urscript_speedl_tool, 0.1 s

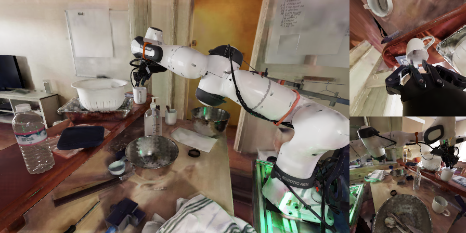R -211 221 1066, -33 89 31, -64 3 -76, 37. Camera 505, 2 38 93, 100 -4 0

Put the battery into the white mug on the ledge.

speedl(in_tool([-0.060, -0.002, -0.132, 0.01, -0.21, 0.01]), a=5)
rq_move(29)
